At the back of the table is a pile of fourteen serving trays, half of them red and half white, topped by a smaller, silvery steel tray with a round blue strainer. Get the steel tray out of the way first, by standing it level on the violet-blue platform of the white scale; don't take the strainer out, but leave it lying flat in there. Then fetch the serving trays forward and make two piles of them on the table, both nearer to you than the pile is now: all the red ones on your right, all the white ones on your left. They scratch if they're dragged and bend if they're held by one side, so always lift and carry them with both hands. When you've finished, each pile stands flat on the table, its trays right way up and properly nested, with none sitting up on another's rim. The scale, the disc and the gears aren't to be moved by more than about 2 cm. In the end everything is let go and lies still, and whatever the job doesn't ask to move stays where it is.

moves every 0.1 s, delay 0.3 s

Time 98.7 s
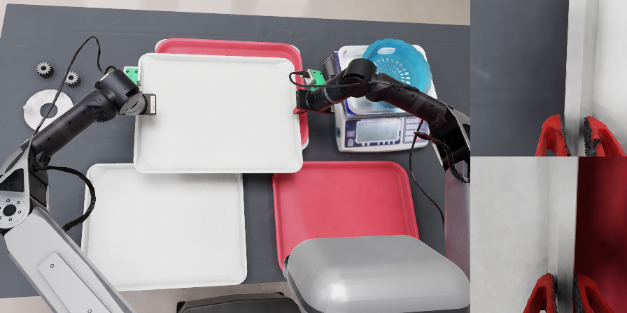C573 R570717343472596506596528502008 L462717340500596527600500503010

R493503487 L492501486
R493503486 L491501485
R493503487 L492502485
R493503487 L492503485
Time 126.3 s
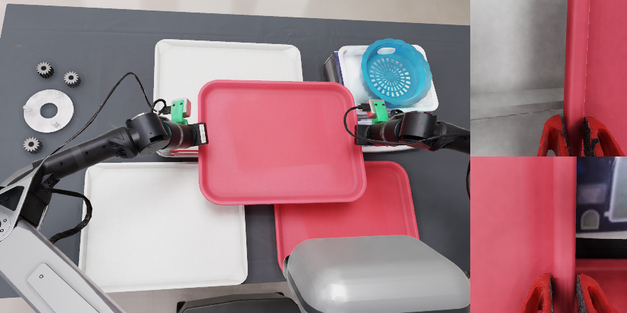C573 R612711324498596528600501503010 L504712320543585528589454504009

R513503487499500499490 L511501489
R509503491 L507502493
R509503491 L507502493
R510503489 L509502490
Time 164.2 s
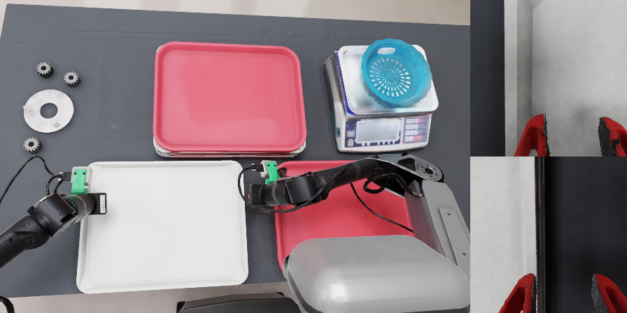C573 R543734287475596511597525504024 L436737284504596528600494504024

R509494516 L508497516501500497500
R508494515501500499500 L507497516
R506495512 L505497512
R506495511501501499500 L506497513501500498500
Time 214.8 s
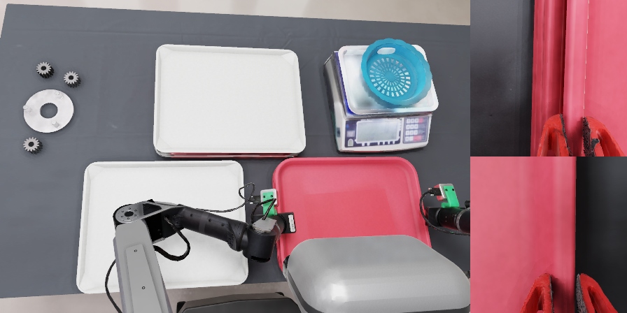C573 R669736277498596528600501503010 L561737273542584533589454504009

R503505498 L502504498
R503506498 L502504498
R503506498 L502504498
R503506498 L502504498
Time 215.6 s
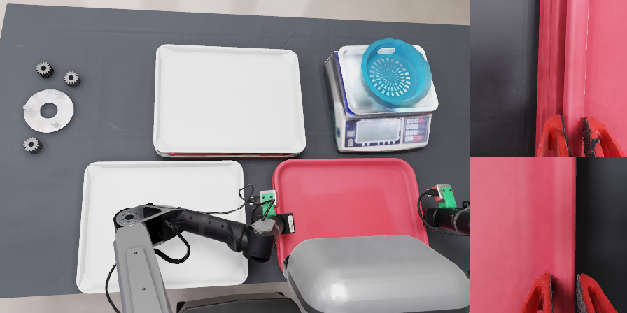C573 R669738277498596528600501503010 L561739273542584533589454504009

R503506499 L501504498
R503505498 L501504498
R503505498 L502504498
R502505498 L502504498
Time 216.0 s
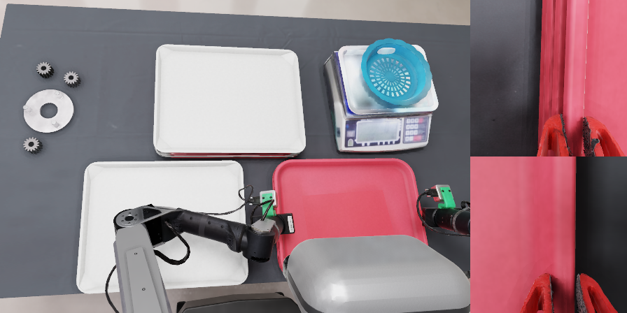C573 R669739277498596528600501503010 L561740273542584533589454504009

R503504498499499499516 L502503497499500499517
R503504498499499499516 L502502497499500499517
R502503498499500500512 L501502497499500500513
R502503497 L501502496
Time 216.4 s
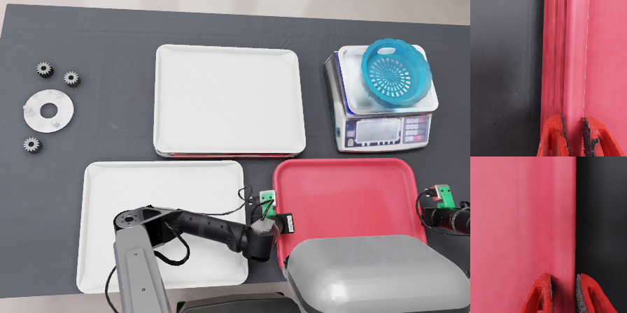C573 R669740277498596528600501503011 L561741274543584533589454503010

R502503497 L501502497
R501503498 L501502497
R500502498 L501501498
L501501498
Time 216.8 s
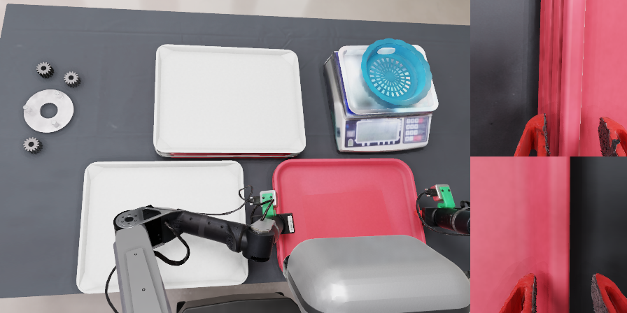C573 R670740277499596528600500503024 L561741273543584533588453503024

hold
hold
hold
R499494501 L499494501
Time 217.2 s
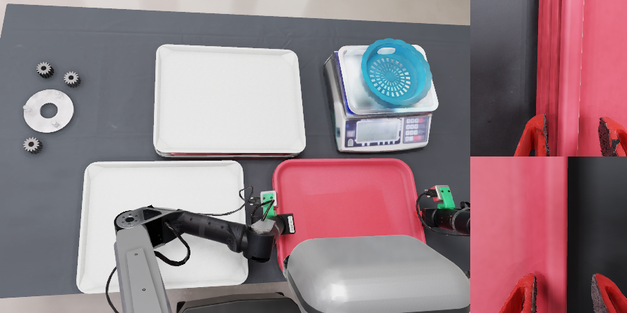C573 R670741277499596528600500503024 L562741273543584533588453503024

R499488501 L499489501
R499484502 L499485502
R497486505 L496486506
R494488508 L493490509
R494492507 L494494508
R492494507 L491497508
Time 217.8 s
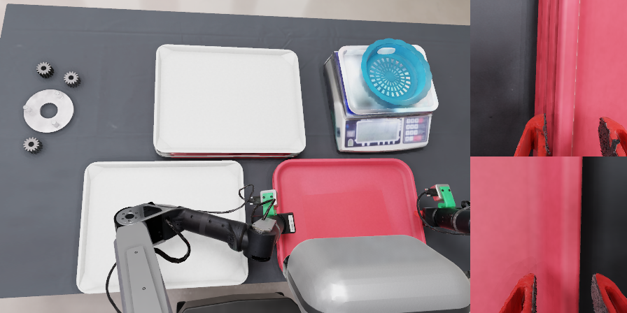C573 R668738277497596527600502504024 L561738273543585532589454504024

R490496508 L491497508500500501500
R486495511500500501500 L488497512
R486495511 L488496514
R486494512 L487497513501500502500
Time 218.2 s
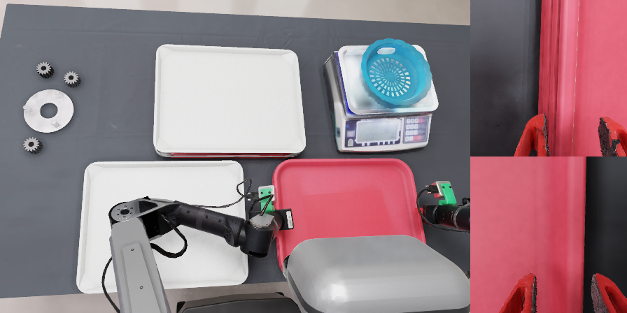C573 R666735279499596527600500503024 L559736276542585532589454504024

R486495511500500501500 L486498513
R485495511 L488498513
R486495511 L487498514500499501500
R490496508 L490498510
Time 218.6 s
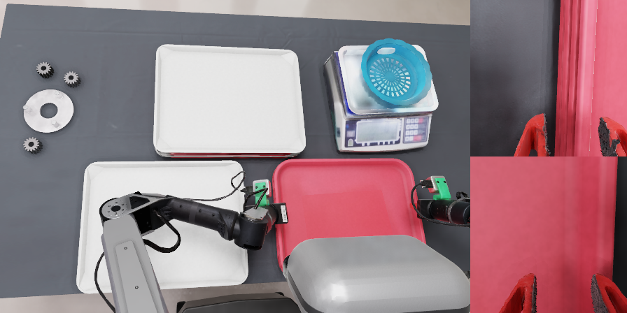C573 R661734283497596526600502503024 L554735280541585532590456503024

R491496508500499501500 L491498510501500502500
R490495509 L491498510
R488495511 L488497513
R487495512500500501500 L487497514500499502500
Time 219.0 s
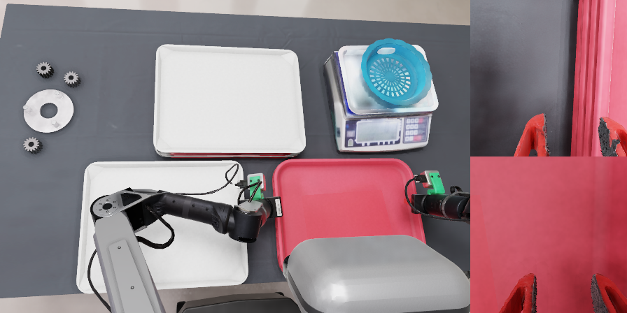C573 R657733285497596526600503503024 L551735283540586532590457504024

R487495512 L486498514
R488494513 L488497514
R488495513500500501500 L487498513501500502500
R488495512 L486498513
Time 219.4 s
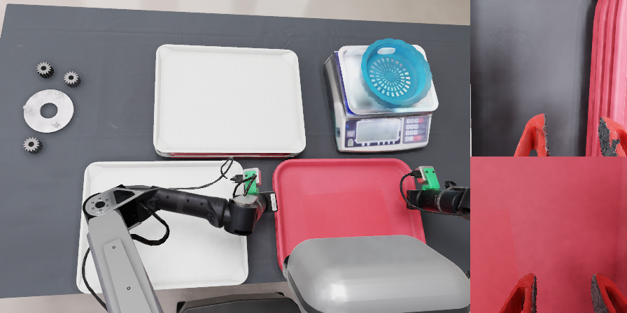C573 R653732288495597525600504504024 L547734286538587532591458504024

R493496508 L492498509
R493496509 L491498509500499502500
R492496510499501500500 L490497510
R489495512 L488496513500500502500
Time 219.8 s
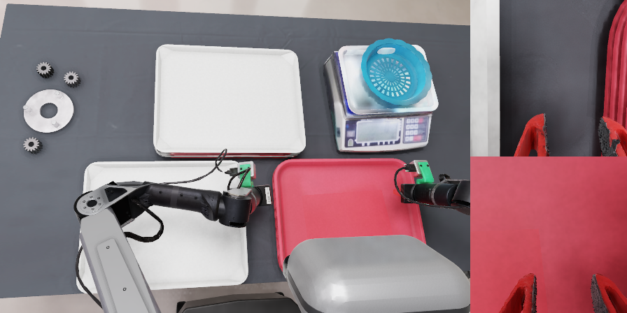C573 R648730291494597525600506504024 L543734290537587533592460503024

R488494513500500501500 L487497514
R488495512 L487497514501500502500
R489495513 L487497513
R489495512500500501500 L488497513500499502500
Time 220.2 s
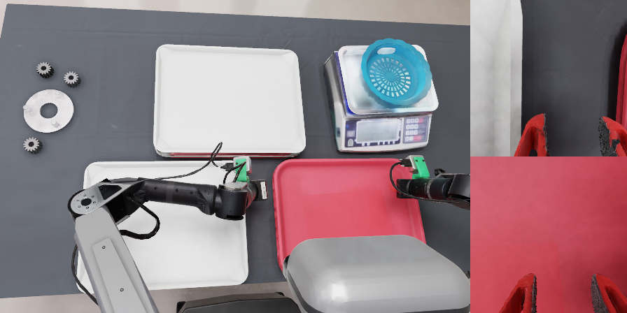C573 R644729295493597523600507504024 L540733294535588532593462503024

R489495513 L487497513
R489495513 L488497514500500502500
R489495512499500501500 L487497514
R488494512 L488497513501500502500
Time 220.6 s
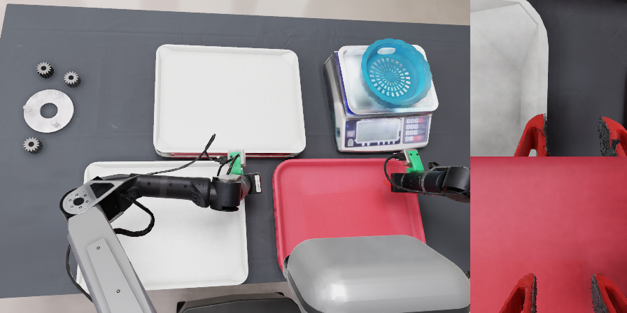C573 R640728298491597523600508504024 L536733298533589532593464504024

R490494514 L488497513501500502500
R489494513500500501500 L488497513500499502500
R489495513 L487496513500499502500
R489495513 L488496513
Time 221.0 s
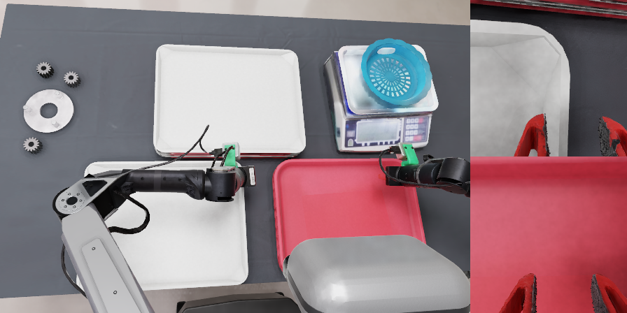C573 R635727302490597522599509504024 L532732302531590531594467503024

R489494512500500500500 L488496513501500502500
R493496508 L491497509
R493496509500500501500 L492497508500499502500
R493496510 L490498509
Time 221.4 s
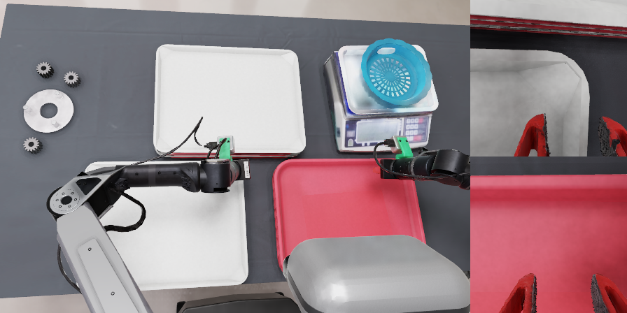C573 R630725306488597521599511504024 L527731307528591531595470503024

R490495513 L488497513500500502500
R489494513500500501500 L487497514
R489494512 L488496513501500502500
R490494513499500501500 L488496513500500502500
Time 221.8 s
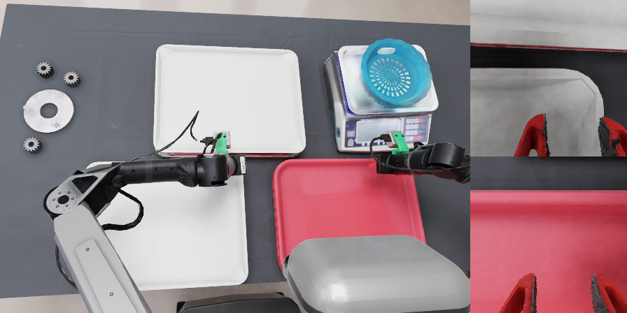C573 R628724309487597521599512504024 L524731309526592531596472503024

R489494513 L488496512500499502500
R489494513 L488496513501499502500
R493496508 L492497508
R493497509500500500500 L492498509500500501500
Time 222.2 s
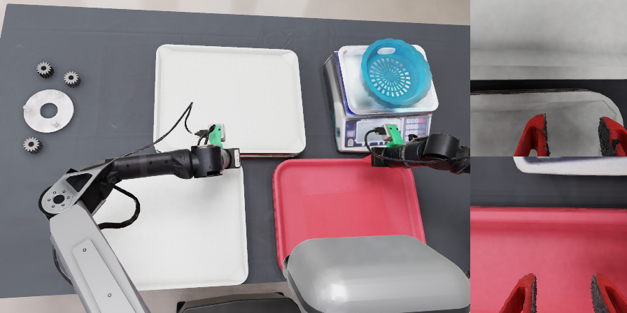C573 R623723313485597519599514503024 L519730314523592531597475503024

R493497510499501501500 L490499510500500502500
R490496513 L488498513
R489496513 L488498512500499502500
R488496513500500501500 L487498513
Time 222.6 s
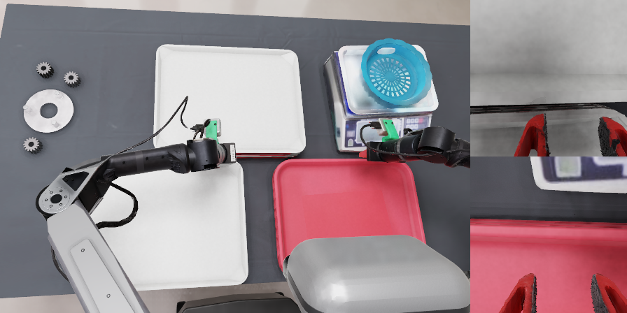C573 R620722316485597518599515503024 L517730316521593531597477503024

R489496513 L488498513500500502500
R490496513500500501500 L487498513
R493496509 L492497508
R493497509 L492498508500499502500
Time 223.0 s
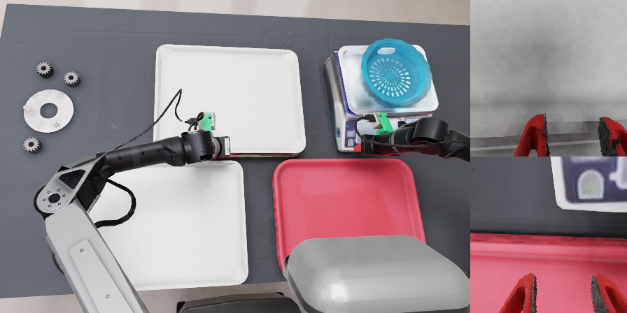C573 R616721320483597517599516502024 L512730321518594530598480503024

R491498511500500501500 L491498510
R489498513 L489498513500500502500
R488498513499499501500 L489498512
R488497513 L490498512500500502500
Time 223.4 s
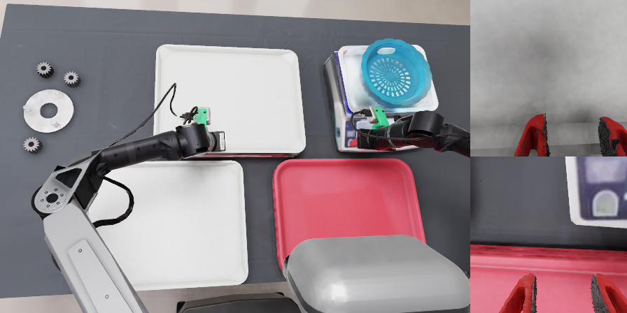C573 R613721323483597517598517502024 L508730324516594530598482504024

R488497514500500501500 L490498512
R488498514500500502500 L490498512501500502500
R488498513 L490498512
R492498509 L494498508
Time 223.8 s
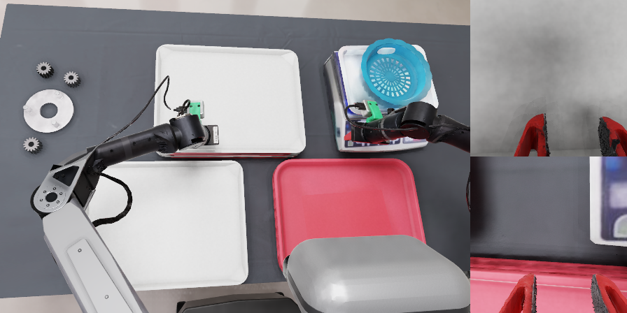C573 R609721327481597515598518502024 L504730328514595529599484503024

R492498509 L494498508500500501500
R492500511500499501500 L492498510500500502500
R490500513 L490497512
R488501513499500501500 L491497512500500502500
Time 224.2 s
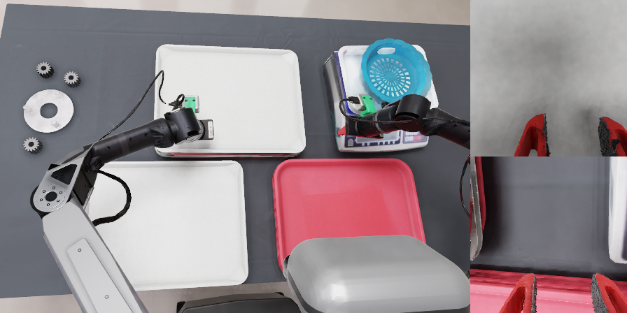C573 R605721331480597515598520502024 L500731331512595530599486503024

R488501513 L490498512
R490500511 L493498510
R490500511500500501500 L492498510500500501500
R490501512 L492498511
